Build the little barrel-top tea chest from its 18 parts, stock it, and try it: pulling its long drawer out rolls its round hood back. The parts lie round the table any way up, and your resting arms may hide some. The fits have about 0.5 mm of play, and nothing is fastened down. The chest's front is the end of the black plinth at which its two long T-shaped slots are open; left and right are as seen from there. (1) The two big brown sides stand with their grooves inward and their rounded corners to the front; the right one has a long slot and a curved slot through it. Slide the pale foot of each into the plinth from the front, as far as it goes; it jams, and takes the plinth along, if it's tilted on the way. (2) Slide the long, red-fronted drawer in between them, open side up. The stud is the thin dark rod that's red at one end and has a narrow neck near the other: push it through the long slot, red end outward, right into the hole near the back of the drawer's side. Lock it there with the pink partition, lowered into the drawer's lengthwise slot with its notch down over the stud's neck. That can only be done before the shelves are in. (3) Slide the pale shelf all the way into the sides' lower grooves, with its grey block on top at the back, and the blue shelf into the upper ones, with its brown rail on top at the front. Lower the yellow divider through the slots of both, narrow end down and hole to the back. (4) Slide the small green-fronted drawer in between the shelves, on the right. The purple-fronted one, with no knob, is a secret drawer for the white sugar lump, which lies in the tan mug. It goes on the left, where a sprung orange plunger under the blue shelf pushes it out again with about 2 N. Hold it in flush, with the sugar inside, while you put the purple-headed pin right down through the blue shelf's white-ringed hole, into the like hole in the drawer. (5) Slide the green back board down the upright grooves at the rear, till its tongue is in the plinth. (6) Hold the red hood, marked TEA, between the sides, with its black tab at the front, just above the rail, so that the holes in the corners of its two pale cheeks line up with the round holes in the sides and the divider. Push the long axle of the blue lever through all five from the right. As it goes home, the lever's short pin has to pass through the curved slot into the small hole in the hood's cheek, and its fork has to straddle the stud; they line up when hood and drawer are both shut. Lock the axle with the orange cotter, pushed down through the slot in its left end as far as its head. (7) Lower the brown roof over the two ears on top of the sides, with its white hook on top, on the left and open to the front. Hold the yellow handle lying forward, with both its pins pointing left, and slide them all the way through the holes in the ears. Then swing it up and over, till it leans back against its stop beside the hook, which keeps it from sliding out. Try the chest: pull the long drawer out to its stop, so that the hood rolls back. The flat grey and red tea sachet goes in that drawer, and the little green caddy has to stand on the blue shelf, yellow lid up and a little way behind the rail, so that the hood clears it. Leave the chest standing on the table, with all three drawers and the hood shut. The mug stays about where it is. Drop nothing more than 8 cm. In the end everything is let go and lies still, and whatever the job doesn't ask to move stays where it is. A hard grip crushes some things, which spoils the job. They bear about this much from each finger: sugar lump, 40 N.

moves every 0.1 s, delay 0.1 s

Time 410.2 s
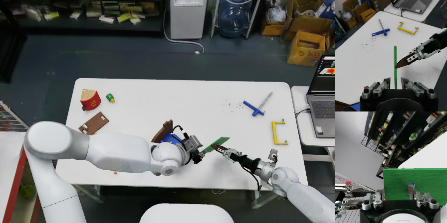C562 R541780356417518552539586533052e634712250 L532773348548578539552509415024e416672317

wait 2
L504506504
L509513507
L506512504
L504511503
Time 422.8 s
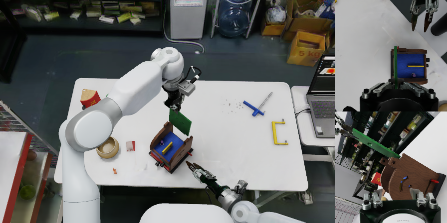C562 R517790340438529573554584512062e632720249 L505758381509599491433500426006e442663319

L502495501e500503501
L502498500e500504502
L502499500
hold
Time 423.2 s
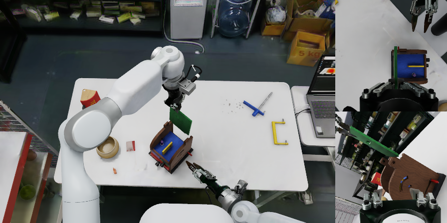C562 R517790340438529573554584512062e632720249 L506757381510599492433500426006e442663319

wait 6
L501498499498500499496
L502497498497500498496
L503498500
L502500499
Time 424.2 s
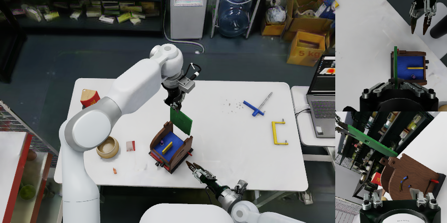C562 R517790340438529573554584512062e632720249 L506756380512599489433500426006e442664320

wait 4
L501502500
L501503500
L500505500
L500506500
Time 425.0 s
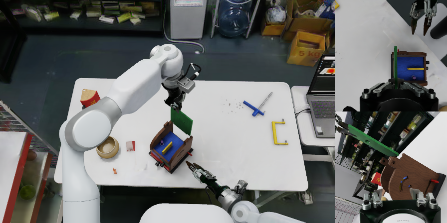C562 R517790340438529573554584512062e632720249 L507756380512599489433500426006e442664320

L499506499
L499506499
L498506500
L498507501
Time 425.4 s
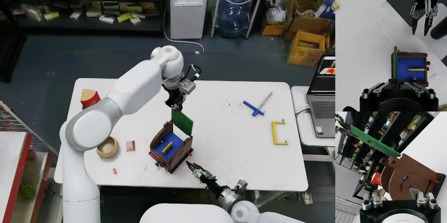C562 R517790340438529573554584512062e632720249 L507758380512599489433500426006e442665320

L498507500
L498506500
L498506501
L498506501
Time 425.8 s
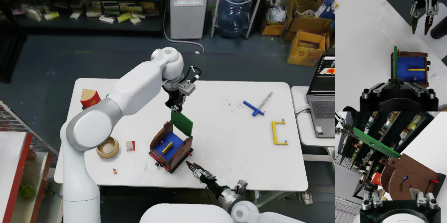C562 R517790340438529573554584512062e632720249 L507760380512599489433500426006e442666320

L499505501
L499502501
L499501501
L499501501
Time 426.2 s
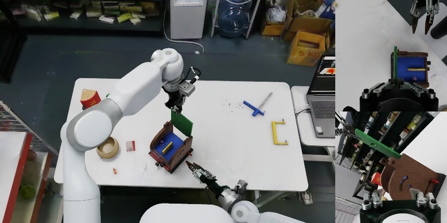C562 R517790340438529573554584512062e632720249 L507761380512599489433500426006e442667321

L499501501
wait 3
L499513500
L499525500500500499495
L500532499
L500531499
L500531500
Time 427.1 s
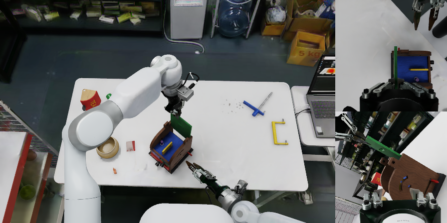C562 R517790340438529573554584512062e632720249 L506772380512599489433500426006e442672322

L501531499e498522506
L501529499e497523506
L502525499
L501518499
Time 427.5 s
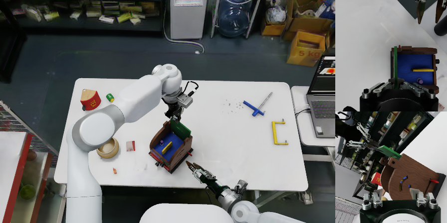C562 R517790340438529573554584512062e632720249 L506783380512599489433500426006e441678324

L501514500
L501512500
L501512500
L500509500e497512502
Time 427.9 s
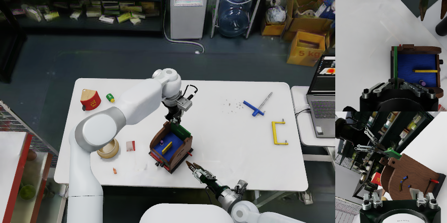C562 R517790340438529573554584512062e632720249 L506789380512599489433500426006e442682325

L500508500e496512502
L502504499
L501503500
L501503500
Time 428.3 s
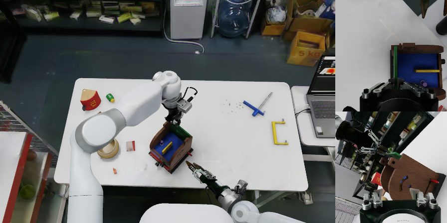C562 R517790340438529573554584512062e632720249 L506792380512599489433500426006e441685325

L501505500
L501505500
L501503500e497507501
Le497506501
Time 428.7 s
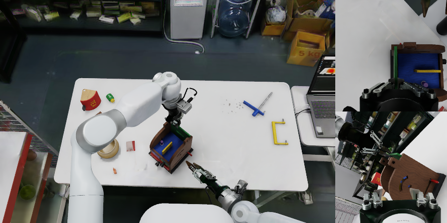C562 R517790340438529573554584512062e632720249 L506794380512599489433500426006e441687326

hold
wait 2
L500501500
L500503501
L500504501
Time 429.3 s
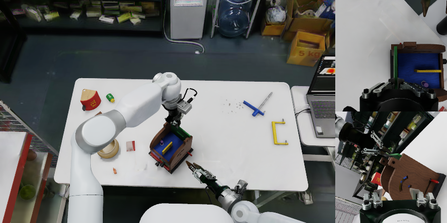C562 R517790340438529573554584512062e632720249 L506795380512599489433500426006e440688326

L500505500
L501505500
L501505500
L500505500
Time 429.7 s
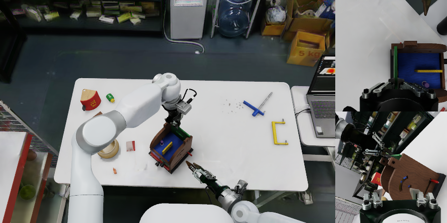C562 R517790340438529573554584512062e632720249 L506796380513599489433500426006e440690326

L500506500e498509501
L500504500e498509501
L501502500
hold
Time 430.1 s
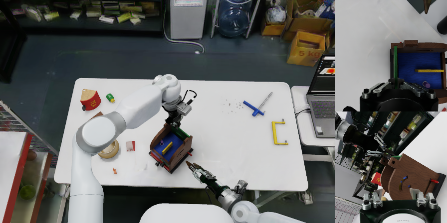C562 R517790340438529573554584512062e632720249 L506798380512599489433500426006e440691326

hold
hold
L500500500500500500514
L500500500500500500510
L500500500500500500507
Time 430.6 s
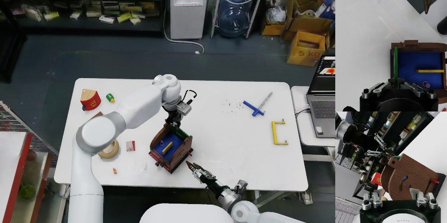C562 R517790340438529573554584512062e632720249 L506797380513599489433500426015e440691326

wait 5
L500498500
L499495500
L499492501
L499490502
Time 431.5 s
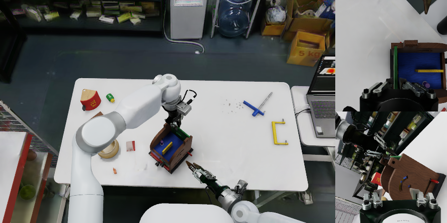C562 R517790340438529573554584512062e632720249 L506797380512599489433500426015e440691326

L499483502
L498477503
L498474504
L498475504
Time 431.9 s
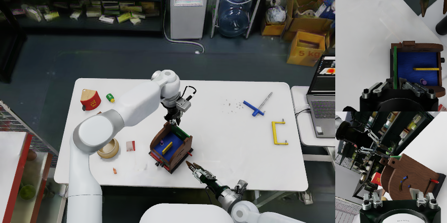C562 R517790340438529573554584512062e632720249 L505789381512599489433500426015e439688326

L499484502
L500493501
hold
hold
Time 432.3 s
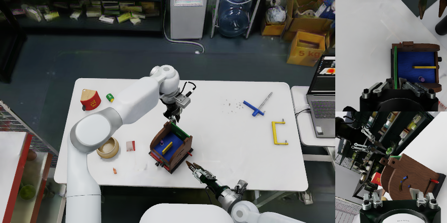C562 R517790340438529573554584512062e632720249 L505785382513599489433500426015e438685325

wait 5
R511505510500504496477
R522510519500508492477
R525510524501508491484
R515505517501505495500
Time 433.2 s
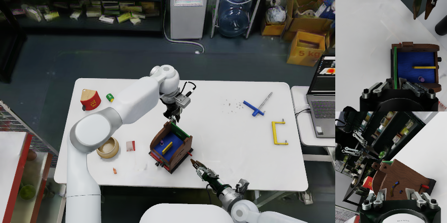C562 R524794346447535577562578506040e632720250 L505785382513599489433500426015e438685325

R517505518501505495500
R523509522501507492500
R527510526501509490500
R515505516501505494500
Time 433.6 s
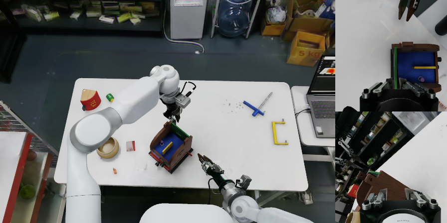C562 R533799353459540582570571500040e631722251 L505785382513599489433500426015e438685325

R515504517501505495500e498508499
R523509522500508492500e496511501
R527511525500509491500
R516506516501505495500
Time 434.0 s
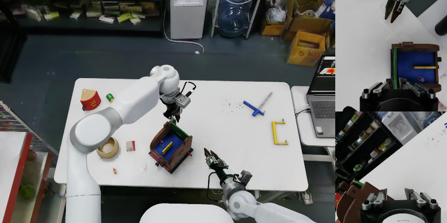C562 R541802360472544585577564492040e630725253 L505785382513599489433500426015e438685325

R516505517501505494500
R523509522500507492500
R526509526501508491500
R517505517501505494500e495511502
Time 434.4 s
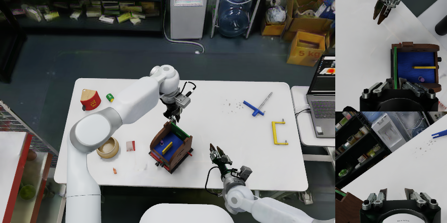C562 R548805366482546587581557486040e628728256 L505785382513599489433500426015e438685325

R516505517501505494500e494513501
R524511520500508492500
R527512524500509491500
R517506516501505495500
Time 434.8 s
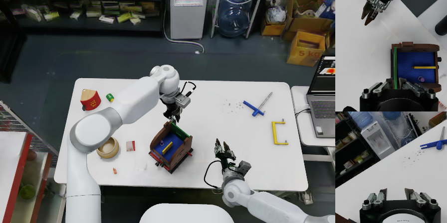C562 R558810374498548588586546477040e625733259 L505785382513599489433500426015e438685325

R517505517501505494500
R524509522500508491500
R526511525500509491500e486519511
R516507516500505495500e491514503
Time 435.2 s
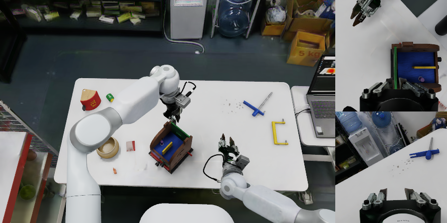C562 R566813382511547588588537469040e621737264 L505785382513599489433500426015e438685325

R518508515500506495500
R525510520500508491500
R527511525500508490500
R518507516501505494500
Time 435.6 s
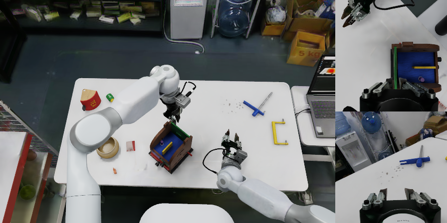C562 R575817389524546586588528460040e616743268 L505785382513599489433500426015e438685325

R518507515501506494500
R524511519500508492500
R527511524500508491500e478516514
R519507516500505494500e486512507
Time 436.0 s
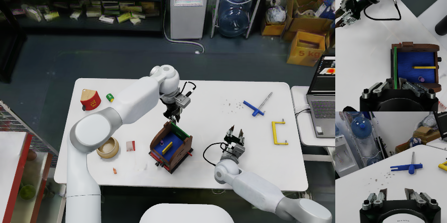C562 R583820396536542583586519453040e610747274 L505785382513599489433500426015e438685325

R520508514500506494500
R525511519500508491500
R526510522500509491500
R519506515500506494500
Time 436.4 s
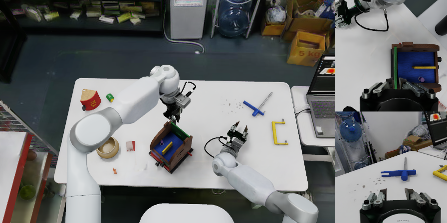C562 R590824402547539580583512446040e603751278 L505785382513599489433500426015e438685325

R516505512500505495500
R516506512500505494500
R514505512500504495500
R513503509500503496500
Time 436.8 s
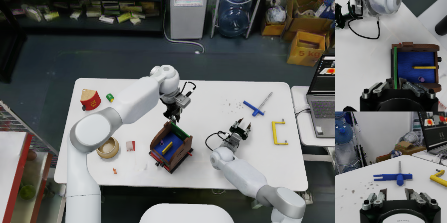C562 R597827407556535575579505439040e596754284 L505785382513599489433500426015e438685325

R511502508500503497500
R508502507500502497500
R507501506500502497500
R507501506
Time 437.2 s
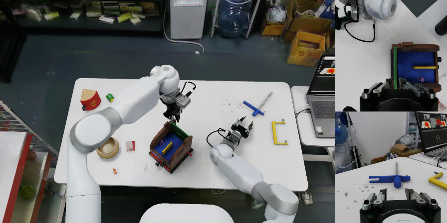C562 R600828409559533573577502437040e591755287 L505785382513599489433500426015e438685325

R506501506500502498500
R507501505500502498500
R505500504
R503499502
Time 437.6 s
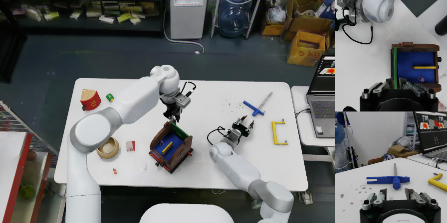C562 R602829411562532572576500435040e588755288 L505785382513599489433500426015e438685325

R501499501
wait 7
R507503508
R512505513500500499500
R516505512
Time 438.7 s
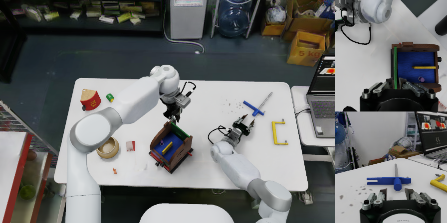C562 R604830414561531573577500436040e586755290 L505785382513599489433500426015e438685325

R513505510
R510504508
R508503505
R507502504500501499500
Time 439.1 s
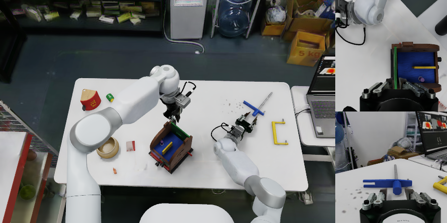C562 R607831417562531573576499436040e583756292 L505785382513599489433500426015e438685325

R505501502
R504501503
R505502505
R504501503
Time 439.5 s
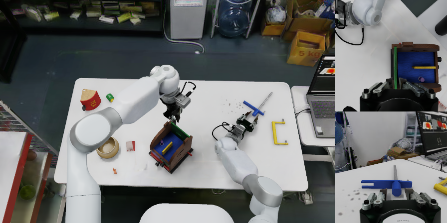C562 R609832419562530573576498436040e580756293 L505785382513599489433500426015e438685325

R504501501
R503501501
R503501501
R503501502
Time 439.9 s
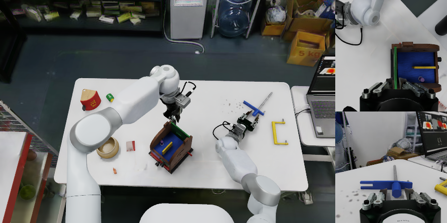C562 R610832420562530572576498435040e579756294 L505785382513599489433500426015e438685325

R503501501
hold
R501501500500501501460
R500501500500501501460
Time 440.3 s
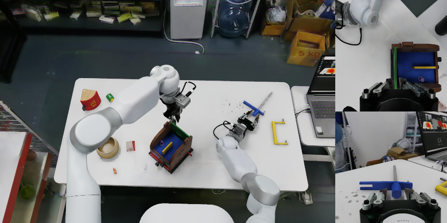C562 R611832420562530572576498435027e578756294 L505785382513599489433500426015e438685325

R500500500500500500473
R500500499500500500481
R500500499500500500481
R501500499500500500481
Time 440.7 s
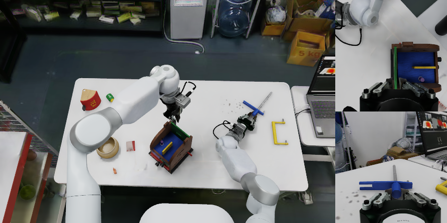C562 R610832420562530572576499435020e578756294 L505785382513599489433500426015e438685325

hold
hold
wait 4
R500488500
R500475500
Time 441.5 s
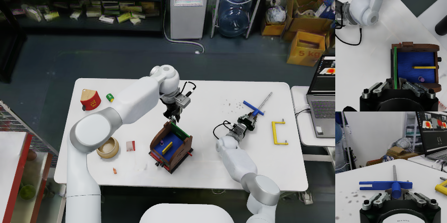C562 R611832420563531572576499435020e579755294 L505785382513599489433500426015e437685325

R499467503 L505497496504505496514
R495466505 L511495492508510491514
R485474494502495497490 L511494489507510490509
R477481483504492493490 L509495488506508492500
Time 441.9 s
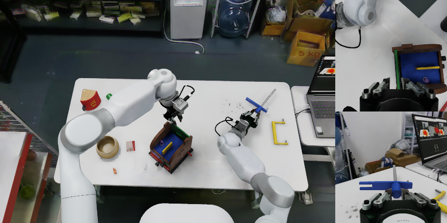C562 R611820419563530572576498435020e589751291 L507784381520598494428511432027e431683324

R472490475503490492490 L509495490506508492500
R480497483501493496490 L506496493503505495500
R482494484501494496490e512503486 L505497494503505496500
R479487480503493493490e514503483 L509495494505507494500
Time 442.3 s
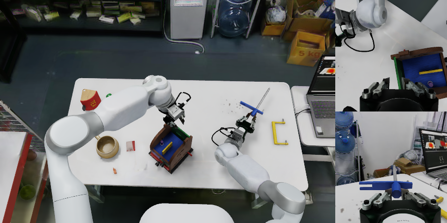C562 R602814411556519580582492444020e598750285 L510783377529596499423523441028e422682322

R476491474503491493490 L509495492506507492500e479505494
R483495484502494496490 L505496495504504495500e485506496
R484495484501494496490 L506498492503505495500
R478488480503492493490 L510497492505507493500
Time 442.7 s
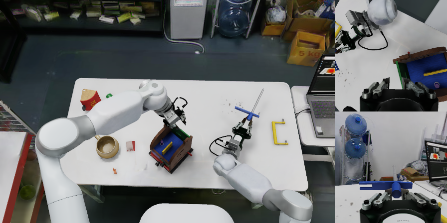C562 R594810404550512586586486452020e603750280 L513781375538593503420534450028e416683320

R476490473503491492490 L509497490505507492500
R483496483501494496490 L505499493503504496500
R484495484501495496490e507503487 L505499493503505496500
R480488479503493493490e509503483 L509497493505507493500
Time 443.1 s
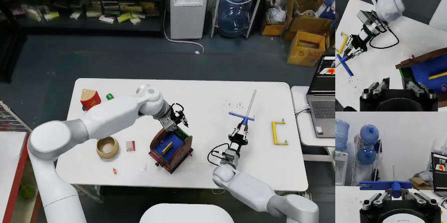C562 R587806397543505590589480459020e606749276 L515780373545589505420543458028e412683319

R477490473502492493490 L508497491505507492500
R486495484501495496490 L505499493503504495500
R484494484501494496490 L506499493503504496500
R479489479503492493490e508502482 L508497493505507494500
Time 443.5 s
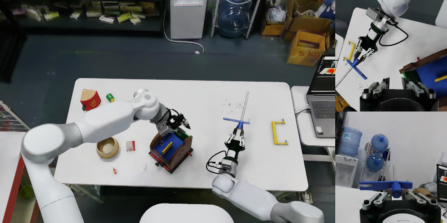C562 R579801388533498594591473467020e610750270 L518779371554584507421553469028e407685317

R476490474503491492490e509504478 L508497491505508492500
R487496483501495496490 L505499494503504495500
R488493484501495496490 L505499494503504495500
R481487479503493493490 L509496493505506493500
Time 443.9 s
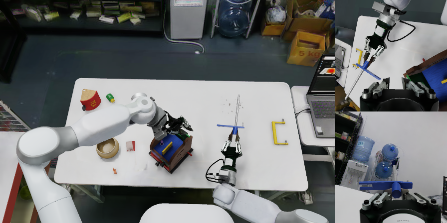C562 R572798381524493597591466475020e612750265 L520777368561579507424561478028e403687315

R476490474503492492490e507502480 L507497492505507493500
R484495483501495496490e504505481 L506499493503505496500
R488494484501495496490 L506499494503504495500
R481487480503492493490 L508496493505506493500
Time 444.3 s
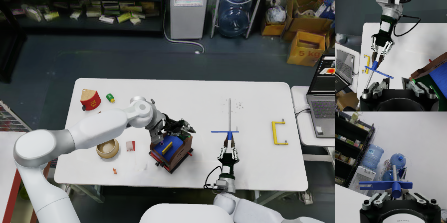C562 R564794373514488598589458482020e615750259 L523776366568573507428568489028e401689314

R477489474502491492490 L507497491505507493500
R485495483501495496490e504502483 L505498494503504495500
R486494484502495496490e503504481 L505499494503504495500
R482489479503494494490 L508497493505507493500
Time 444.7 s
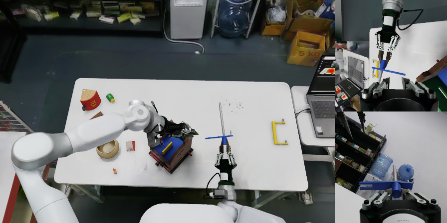C562 R557789366503484599586450489020e618748255 L525775364574567506433574499028e398692313

R480489477502493493490 L508497492505507493500
R485493484501495496490 L505499496503504496500
R488495486501495496490e503499488 L504499497502503496500e501499500
R487494487502495496490e503500486 L504498497503503496500e501499501
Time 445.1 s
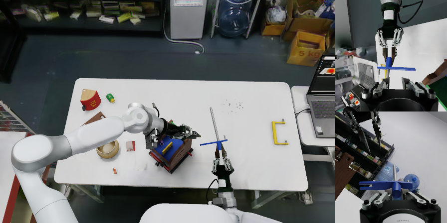C562 R548785358491480598582443496020e620746250 L528773361581559503441581509028e397695312

R492495488501497497490 L502501497502503498500
R492495491501497497490 L503499497502503497500
R493496493501497497490 L502500498502502498500
R493498493500498498490 L502500498501501498500
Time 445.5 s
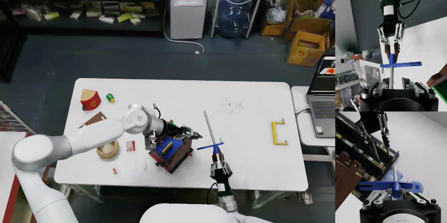C562 R546783354487479597580440498020e621746247 L529773360583556502444582514028e397695312

R494498494500498499490e501501491 L502499499501502498500
R493498494501497499490e500502490 L502500498e503496502
R496497495 L502500500501501498500e503495502
R496497496500499498490 L502500499
